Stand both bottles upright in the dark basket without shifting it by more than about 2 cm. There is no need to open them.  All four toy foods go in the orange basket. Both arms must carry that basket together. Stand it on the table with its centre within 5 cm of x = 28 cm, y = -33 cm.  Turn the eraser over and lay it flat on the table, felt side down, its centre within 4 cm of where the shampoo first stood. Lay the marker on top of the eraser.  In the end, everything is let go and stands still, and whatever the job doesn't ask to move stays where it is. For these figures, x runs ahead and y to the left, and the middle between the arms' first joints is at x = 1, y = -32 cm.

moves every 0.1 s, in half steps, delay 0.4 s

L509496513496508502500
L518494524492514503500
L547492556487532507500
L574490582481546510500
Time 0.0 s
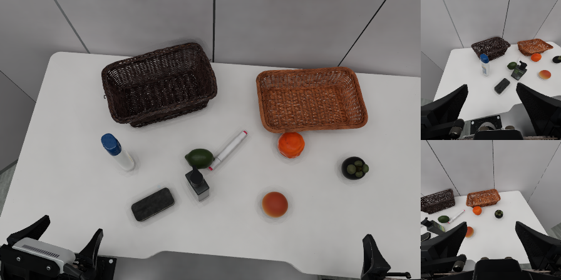C569 R585644258505549587599509489100 L440648266521557580597496477100

L588496587483548510500
L589500580487544507500
L607522575487544509500
L623542575485548513500
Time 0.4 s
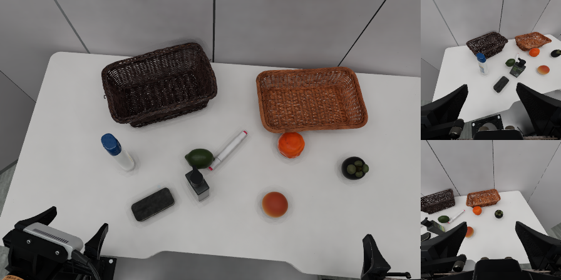C569 R585644258505549587599509489100 L446650272528566570593498464100

L632566565485548517500
L635578552487548517500
L623582531489542515500
L610582518491536513500
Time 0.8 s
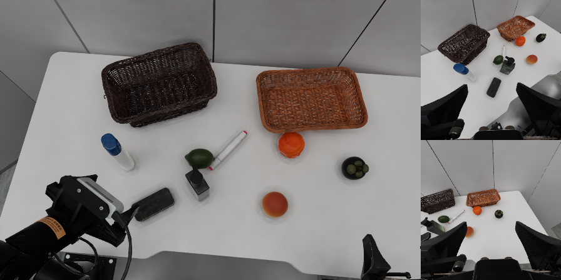C569 R585644258505549587599509489100 L462655284540576550579498439100

L581564509495526509500
L559540505498518504500
L535514505502508500500
L523500506
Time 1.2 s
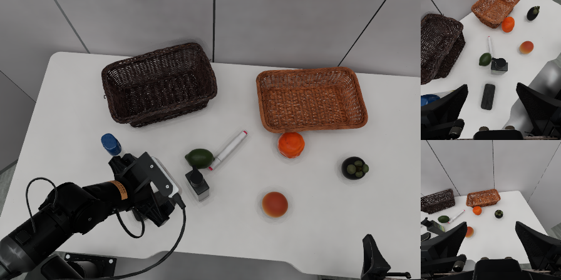C569 R585644258505549587599509489100 L481671289540586531561500421100

L515494507
L511494507
L511494507
L509494505
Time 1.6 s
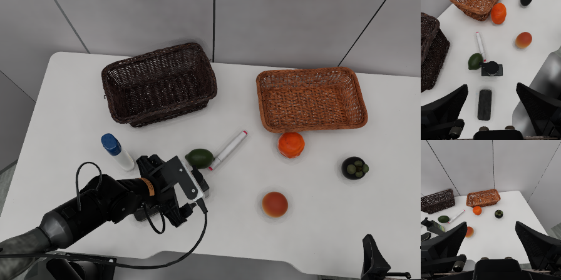C569 R585644258505549587599509489100 L487677289540588527555501416100

L507494505
L504498504
hold
hold
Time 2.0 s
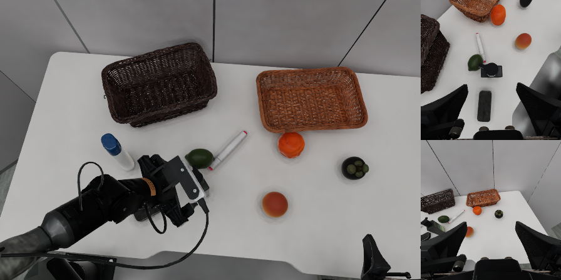C569 R585644258505549587599509489100 L488677290541587527555501416100

hold
hold
L506512503
L513524507
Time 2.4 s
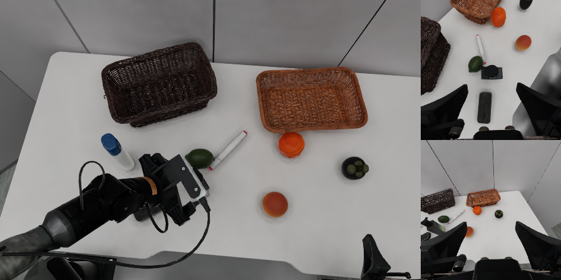C569 R585644258505549587599509489100 L488676290541587528555501417100

L526552516
L534576521
L532582519
L526576516
L517556511
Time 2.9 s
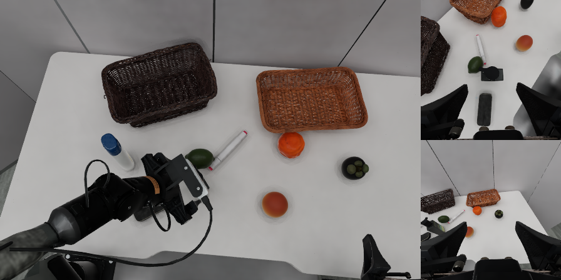C569 R585644258505549587599509489100 L490680292541587528556501417100

L511538507
L502522500500502500460
L498510498500502500460
L496506496500502502460
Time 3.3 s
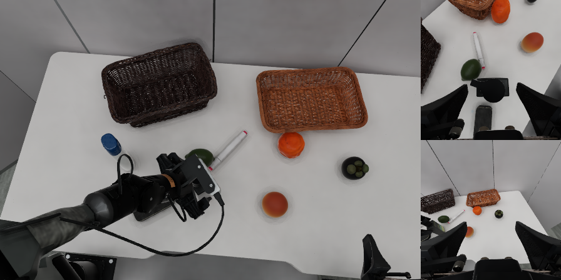C569 R585644258505549587599509489100 L496692295541587528555501417100

L493506495498500502460
L493506495498500502460
L493508493498502502460
L493506495498502502460
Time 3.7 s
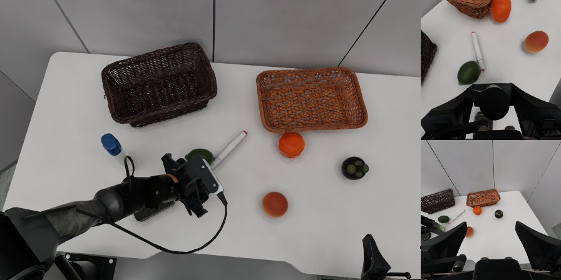C569 R585644258505549587599509489100 L497693296542586529555501416060

L493494493
L493482493
L495446492
L498408496
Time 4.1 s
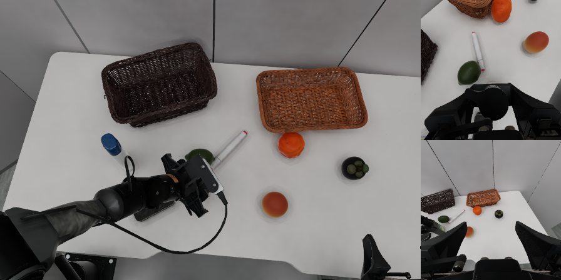C569 R585644258505549587599509489100 L497693296542586529555501417060

L501370512
L502348524506496495490
L500370526505494493490
L498400526504494496490
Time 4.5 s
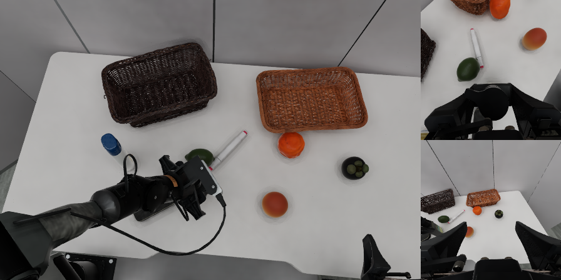C569 R585644258505549587599509489100 L495690293539588525553500416060

L500438518504496496490
L501460512504498496490
L503470510505498493490
L505470512505498493490
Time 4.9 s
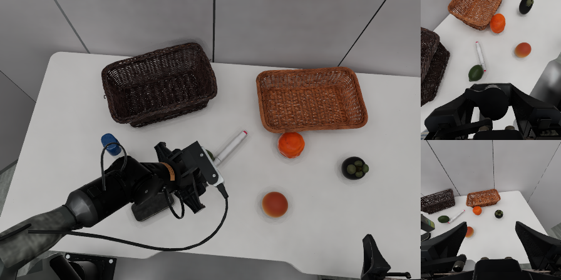C569 R585644258505549587599509489100 L495672296540588526554500416060

L507470511507498493490
L507470511507500493490
L507474509505500493490
L505482508
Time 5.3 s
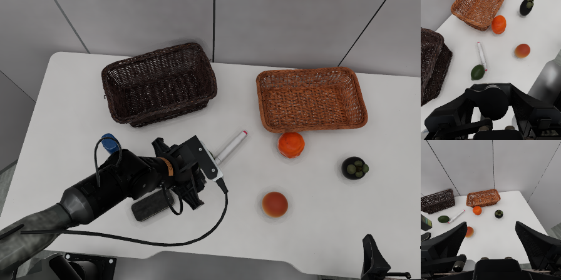C569 R585644258505549587599509489100 L495671296539589525554500416060

L502492504
hold
hold
hold
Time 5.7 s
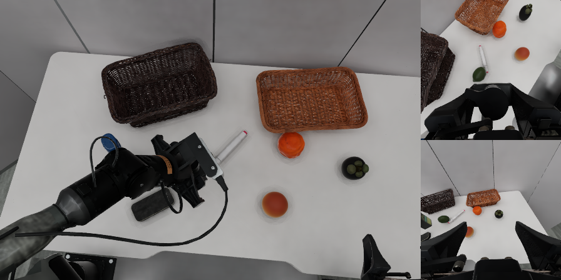C569 R585644258505549587599509489100 L495667298541587527555501416060

hold
hold
hold
L499484508
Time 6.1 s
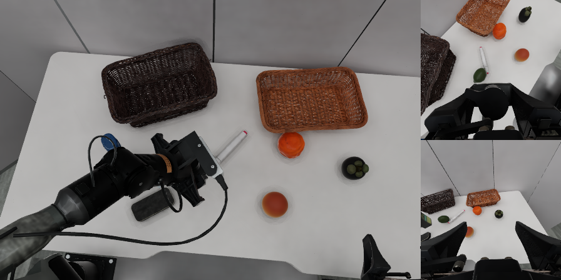C569 R585644258505549587599509489100 L496667298541587527555500416060

L495468514
L488442549
L481424578
L474432613
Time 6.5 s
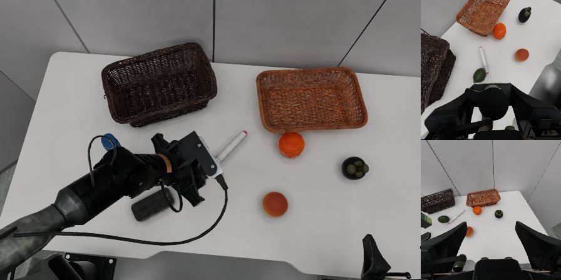C569 R585644258505549587599509489100 L495667298541587527555500416060

L467456629498500502490
L464482640
L465498644
L465502646
